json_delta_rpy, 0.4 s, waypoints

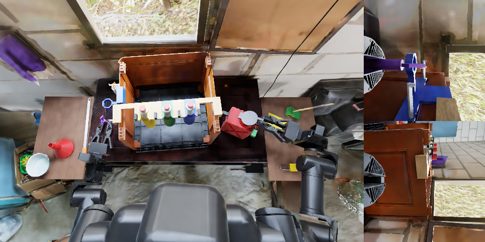R 389 -333 233, 42 91 0, 91 -42 0, 10. L 393 349 168, 99 -14 -1, -14 -99 0, 16. Camera 150 -1 1049, 28 1 -96, 0 -100 -1

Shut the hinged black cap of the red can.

{"right": {"position": {"x": -1.6, "y": -5.3, "z": -15.5}, "rotation": {"roll": 9.2, "pitch": -4.3, "yaw": -0.7}, "grip": 0.00}, "left": {"position": {"x": -2.3, "y": -21.8, "z": -0.5}, "rotation": {"roll": -0.1, "pitch": 0.1, "yaw": -0.1}, "grip": 0.00}}
